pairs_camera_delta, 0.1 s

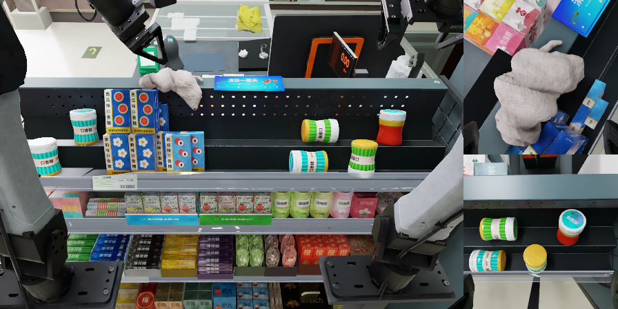R 305 -192 554, -2 33 94, 100 1 2, 98. L -160 -213 657, 43 45 78, 54 57 -62, 89. Camera 551, 1 -71 -70

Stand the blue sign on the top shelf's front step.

L: position x=+35 y=-3 z=+9 rotation rx=+1.5 ry=+9.8 rz=+4.6
